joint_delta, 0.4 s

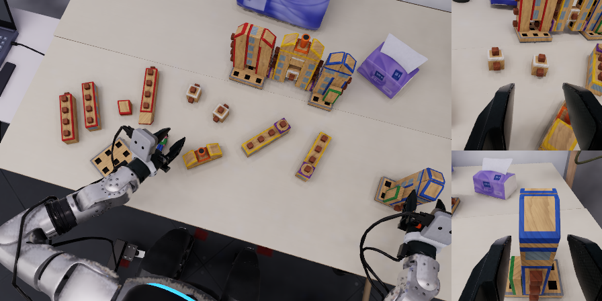R joints -22 -53 -10 18 42 26 18, 410 -347 148, 96 3 -28, 4 -100 1, 48. L joints 1 70 -23 -26 -71 -3 19, 320 194 112, 93 -21 -30, -18 -97 14, 41. Camera 137 -22 857, 26 12 -96, 43 -90 0

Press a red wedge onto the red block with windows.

R506500487488512508497501 L493543539537380557552499
